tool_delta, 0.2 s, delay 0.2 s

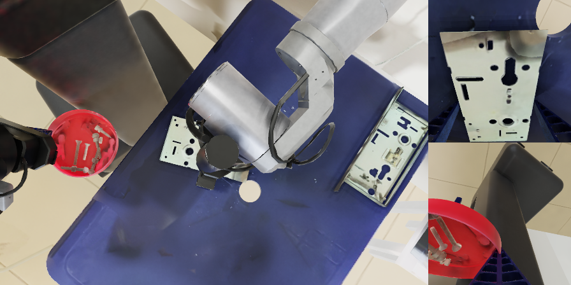R -305 658 131, 7 96 26, -94 -2 33, 1. L -6 675 107, -11 99 3, -26 0 -96, 90. Camera 694, 0 99 17, 100 0 0

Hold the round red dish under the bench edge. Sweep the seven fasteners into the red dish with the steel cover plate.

R518461474502501499499 L503498505500500500459
